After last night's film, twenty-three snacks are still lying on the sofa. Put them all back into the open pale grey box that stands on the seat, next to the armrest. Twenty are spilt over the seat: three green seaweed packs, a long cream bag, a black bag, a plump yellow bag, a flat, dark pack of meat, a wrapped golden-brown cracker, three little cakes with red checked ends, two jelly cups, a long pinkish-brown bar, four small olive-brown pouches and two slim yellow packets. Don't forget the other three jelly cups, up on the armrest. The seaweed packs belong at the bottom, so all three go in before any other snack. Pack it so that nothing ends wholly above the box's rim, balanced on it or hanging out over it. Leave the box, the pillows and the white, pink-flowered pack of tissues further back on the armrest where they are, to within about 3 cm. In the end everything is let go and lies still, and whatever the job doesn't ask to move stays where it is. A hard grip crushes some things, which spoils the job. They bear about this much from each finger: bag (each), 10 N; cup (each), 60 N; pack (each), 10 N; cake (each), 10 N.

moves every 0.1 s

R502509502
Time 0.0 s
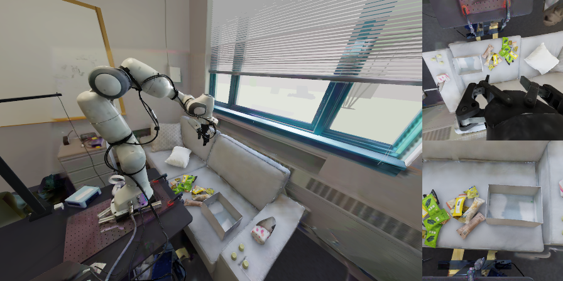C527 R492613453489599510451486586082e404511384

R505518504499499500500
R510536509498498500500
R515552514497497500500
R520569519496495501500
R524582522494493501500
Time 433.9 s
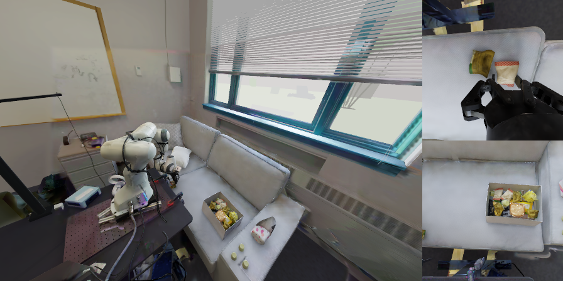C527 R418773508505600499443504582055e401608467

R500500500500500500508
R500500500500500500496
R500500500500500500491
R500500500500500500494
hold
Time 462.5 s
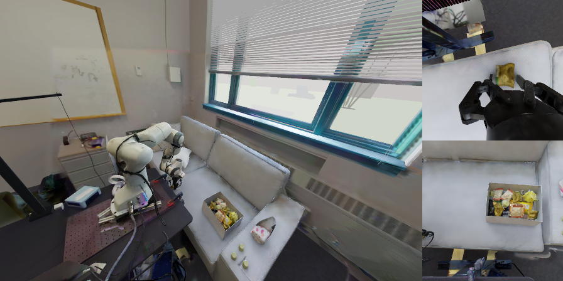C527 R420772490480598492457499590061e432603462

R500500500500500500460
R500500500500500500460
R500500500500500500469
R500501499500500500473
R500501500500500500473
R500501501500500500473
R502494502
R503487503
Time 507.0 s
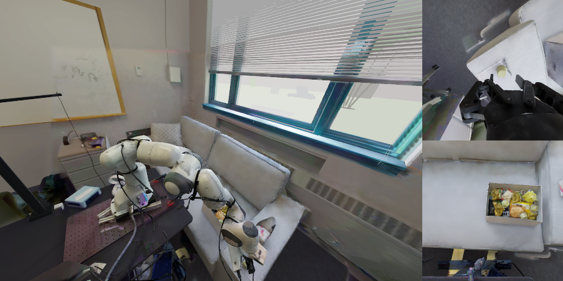C527 R569741330514599502488499599062e479600359

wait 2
R500502498498501504500
R501505498497501507500
R502506498496501508500
R504508499497501505500
R504511499497502502500
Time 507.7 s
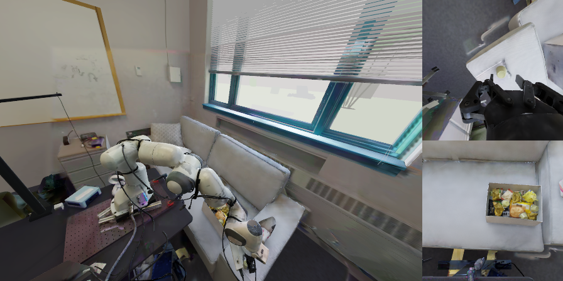C527 R569741331507600501487500599062e480602361

R502513497498502501500
R500514495498502501500
R500512494
R501510495
R501510495
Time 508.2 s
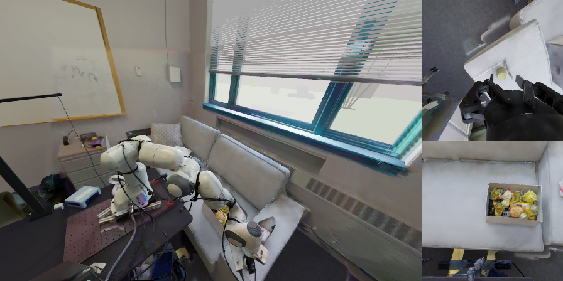C527 R570746331507600501487500599062e479608362

R501510496
R501510495
R501511495
R501510495498502501500
R501510495498502501500
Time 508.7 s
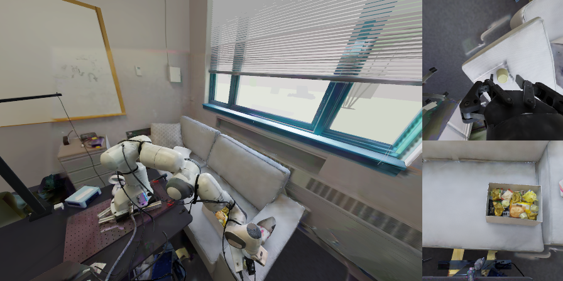C527 R570749331507600501487500599062e478612362

R501509495498503501500
R501508496498503500500
R501505496
R500503496
R500501495
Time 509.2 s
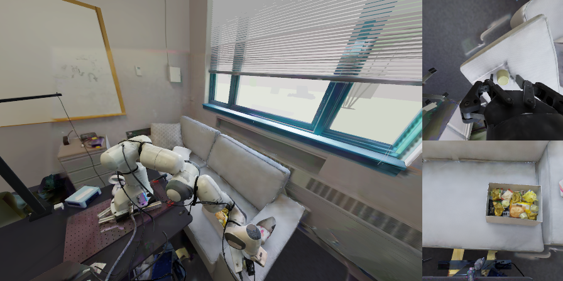C527 R570751331507600501487500599062e478615362

R500501495
R500501495
R500501496
R500501497
hold
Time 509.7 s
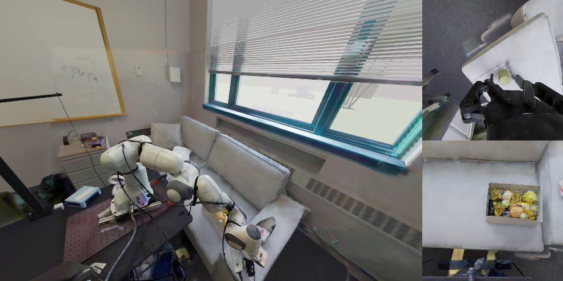C527 R571751330507600499490501599062e477616362

hold
R499500499500499501460
R499499500500499501460
R499499500500499501460
R499500500501500500462
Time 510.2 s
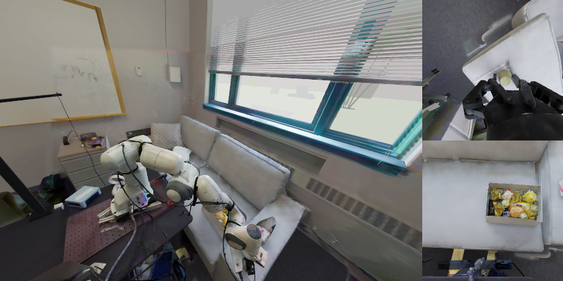C527 R571751330507600499489502599047e477616362

R499500500501500500466
R499500500501500500466
R500500500501500500466
hold
R500492500
R500485501
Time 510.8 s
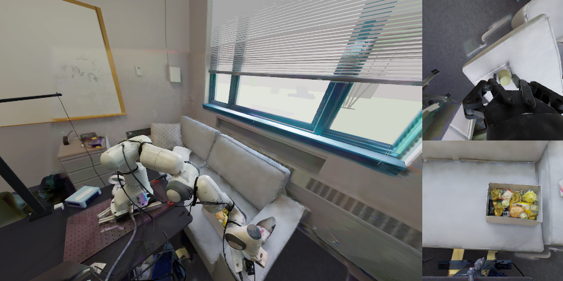C527 R570751329506600499489502599047e478615362

R499472505
R498460509
R493448522500498500490
R488441535500496501490
R480444557501493502490
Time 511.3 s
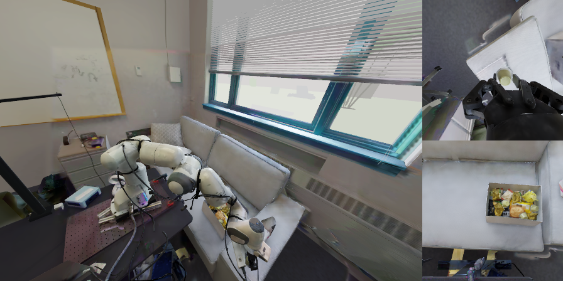C527 R573740333507600498487503599047e480603364

R472448574501491503490
R465461586500488503490
R460472592500487503490
R458481593499485503490
R458486591499485502490
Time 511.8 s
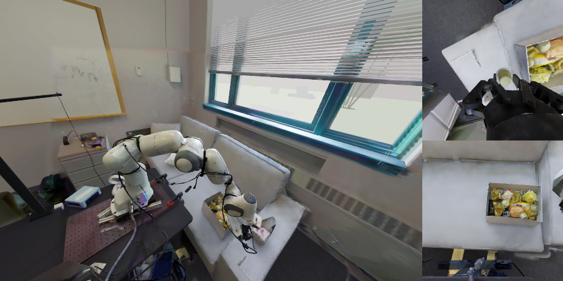C527 R568731360504600500474501596047e483585375

R461488589499485502490
R463488587499485502490
R466488586500485501490
R468487585500485501490
R469488582500486501490
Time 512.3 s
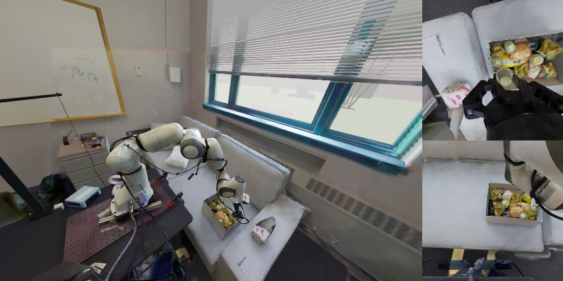C527 R558730398500600500453500588047e483578393

R470488579500487500490
R473491572500489500490
R474494567500491500490
R478506553500494500490
R482517542500496500490
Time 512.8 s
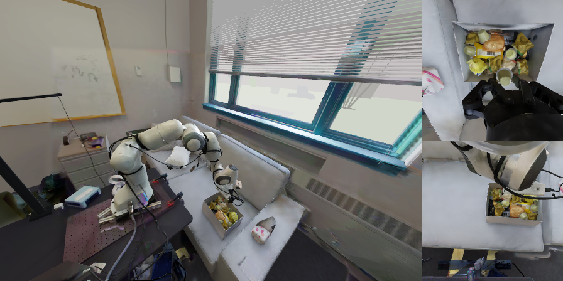C527 R550731424498600500442499581047e481577406

R487528525
R493536513
R499537505
R503535503
R505527503501500497490
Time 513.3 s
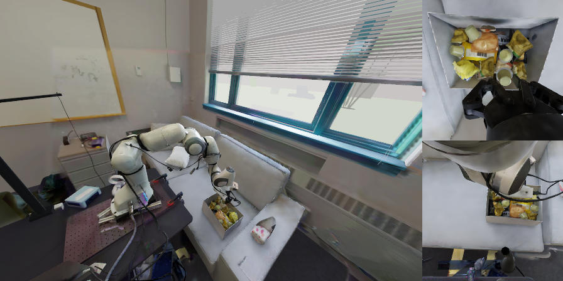C527 R546742429496600499440499580047e481586409

R506520503501500497490
R505511503501500497490
R505505503501500497490
R504501503501500497490
R503500503
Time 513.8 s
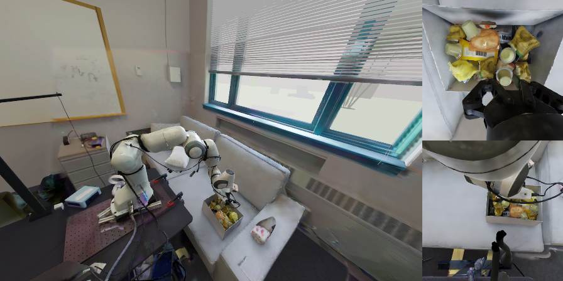C527 R547746429497600499440499580047e481590409

R502500502
R502500502
hold
hold
R498500501
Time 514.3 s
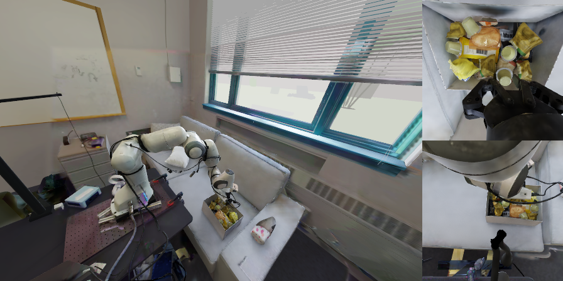C527 R548746429499600500440500580047e481591409

R498499501
R497499501
R497499501
R498499501
R498498500
R499498500
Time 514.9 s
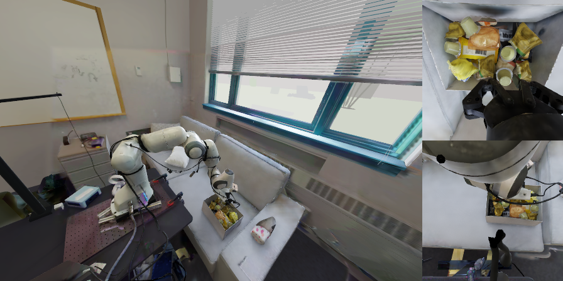C527 R548746429500600500441500580047e481591409

R499498500
R500498500
R500498500
R500498499
R500498499
R500498500
R499498500
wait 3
R500500500500500500514
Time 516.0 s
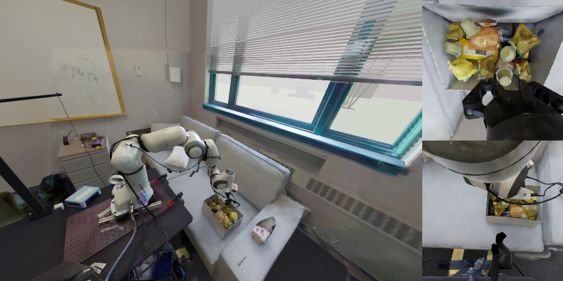C527 R548746429499600500441500580047e481590409

R500500500500500500508
R500493500500500500508
R500487500
R499475504
R498465508
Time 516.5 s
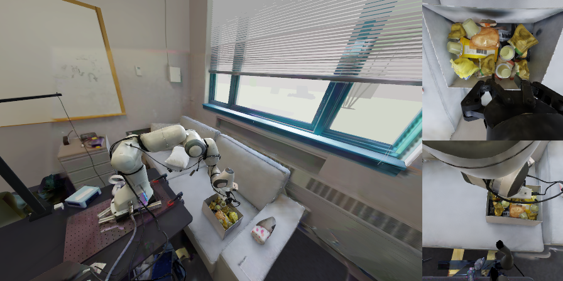C527 R548742430500600500441500580054e481587410

R494458521498500502528
R490454532497500503528
R485454546495500505525
R482455556494500506517
R482460554493500506509
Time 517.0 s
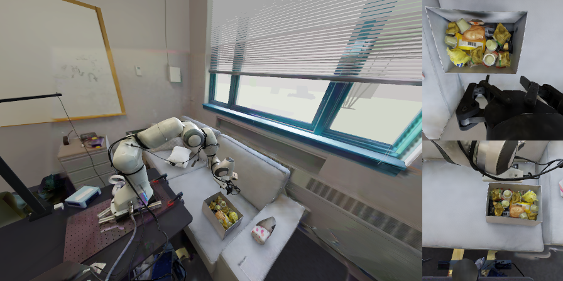C527 R545726446496600499440498580082e477575416

R485465549493500505500
R490473538494501504500
R495479530495501503500
R499486520496501502500
R502491514496501501500
